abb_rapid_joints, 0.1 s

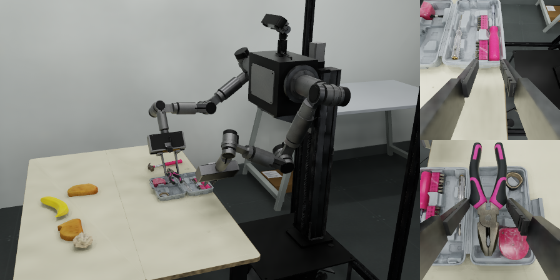R joints 151 -102 -84 -36 22 92 -81, 502 -28 84, 0 56 -83, 100 0 -1, 49. L joints -100 -111 97 -105 -26 108 71, 370 99 63, -1 -71 -71, -100 1 1, 28. Camera 939 1679 872, -32 -88 -34, -94 34 0
T_ROB_R: MoveAbsJ [150.9,-102.4,-83.7,-35.8,22.3,92.1,-80.5], vmax, fine, tool0;
T_ROB_R: g_MoveTo 49.1;
T_ROB_L: MoveAbsJ [-99.9,-111.3,96.5,-104.9,-26.1,108.3,70.6], vmax, fine, tool0;
T_ROB_L: g_MoveTo 28.4;

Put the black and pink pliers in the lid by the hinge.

T_ROB_R: MoveAbsJ [149.7,-101.6,-83.4,-29.1,22.3,85.6,-84.3], vmax, fine, tool0;
T_ROB_R: g_MoveTo 35.8;
